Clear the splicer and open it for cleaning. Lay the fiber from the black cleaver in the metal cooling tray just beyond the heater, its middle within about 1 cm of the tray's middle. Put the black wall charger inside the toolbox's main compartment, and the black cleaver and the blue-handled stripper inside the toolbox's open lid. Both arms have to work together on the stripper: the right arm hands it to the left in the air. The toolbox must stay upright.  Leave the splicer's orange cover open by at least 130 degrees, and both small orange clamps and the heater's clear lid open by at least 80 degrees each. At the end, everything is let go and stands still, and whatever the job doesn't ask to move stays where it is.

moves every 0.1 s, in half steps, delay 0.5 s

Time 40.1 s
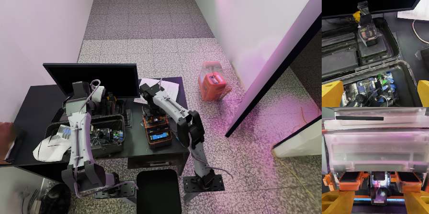C556 R491717372500600500597500523052 L425679371506583556600500490079

R496498516506500502500
R498498516506500502500
R498496514506500502500
R496498516506500502500
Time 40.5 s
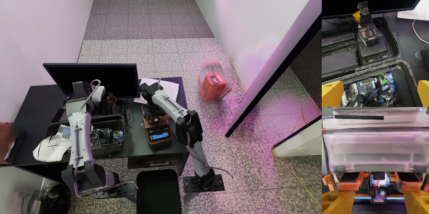C556 R491717372502600498597499524052 L425679371506583556600500490079

R496496516506500500500
R498498516506500500500
R496498516507500503500
R498498514507500503500
R498498514508500501500
R498498514506500500500
R498482506506500500500
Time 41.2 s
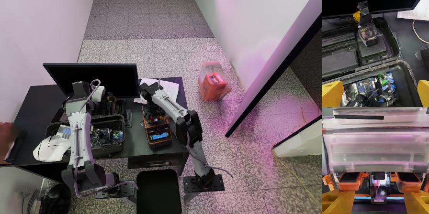C556 R491717372502600498597499524052 L425679371506583556600500490079

R495466496507500503500
R497448501507492503500
R500438504506484502500
R503448503506462502500
R509482495501444498500
R510502487496430494507
R509502489496422494507
R506504490497418497507
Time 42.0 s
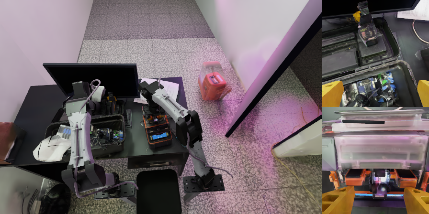C556 R490712374500600501597500525052 L425679371506583556600500490079

R506504492497416497500
R506504492496416498505
R505506489494416498500
R504508491496416500505
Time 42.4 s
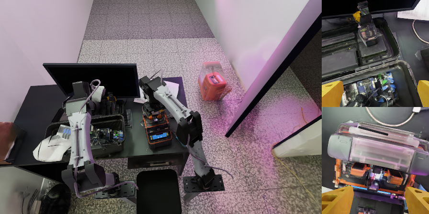C556 R491708377497600505590500544055 L425679371506583556600500490079

R500508489496416500500
R498506488495414502506
R498508484493414501500
R495508485492416503505
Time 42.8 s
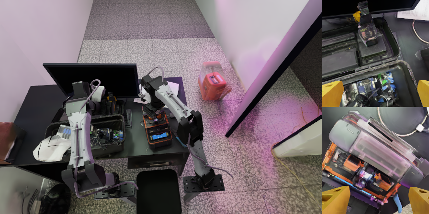C556 R493708380497600506562497578063 L425679371506583556600500490079

R495506487492416503500
R493502486491428505500
R493502480490440504500
R491502475490462504500
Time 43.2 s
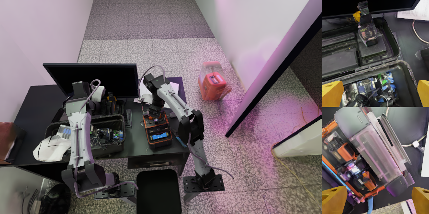C556 R495708383496600506527495596070 L425679371506583556600500490079

R490502472490478504500
R490500472490488504500
R491502470488492504500
R490502472488496504500
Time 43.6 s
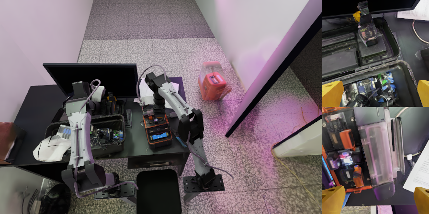C556 R495709386494600505490494599073 L425679371506583556600500490079

R490502472488498504500
R490500476491498505500
R492500484494498504500
R497500486
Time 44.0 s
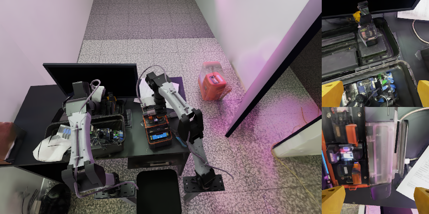C556 R495709386494600505478494597073 L425679371506583556600500490079

R500502489
R500500494
R502502494
R502500496
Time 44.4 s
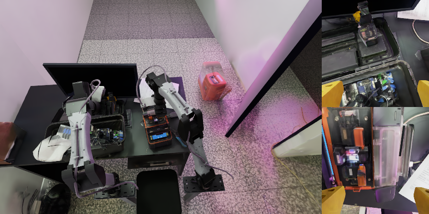C556 R494709385492600502477497597073 L425679371506583556600500490079

R502500496
R501496498
R501496498
R500496500
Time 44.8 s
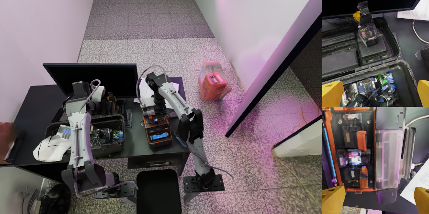C556 R494709384491600500477498597073 L425679371506583556600500490079

R500496500
R500494500
R500496500
R501510498501500498500
R502524496498500499500
R503530497496502498500
R504528500
R501514503
hold
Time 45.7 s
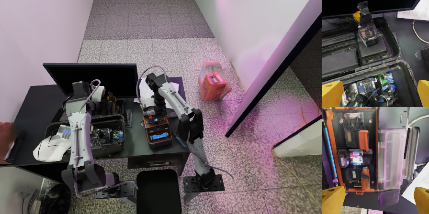C556 R494710383492600499477499597073 L425679370506583556600500490079

R503492499
R502490494
R505490489
R506488485
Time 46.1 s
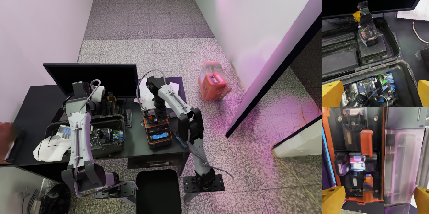C556 R495716382494600495477503597073 L425679371506583556600500490079

R503488488
R503488488
R503488488
R503488488
